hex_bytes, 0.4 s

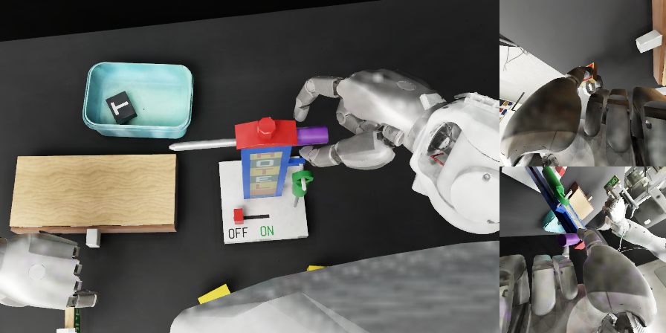R 68 624 243, -61 79 -5, 8 0 -100, 32, tips -47 -76 197, -45 -118 199, -24 -79 96, -4 -83 91, 16 -88 80. L -251 807 69, 5 100 -3, 99 -5 15, 9, tips -39 85 192, -41 102 192, -25 76 99, -5 79 94, 14 82 84. Camera 871, 0 95 31, 100 0 0

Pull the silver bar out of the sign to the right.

800800800800800800E6C8337AC7DE82C87A7DB8008008008008008008008008008018047FE7F9802800EEA800800800800800800800800800800800800800800800
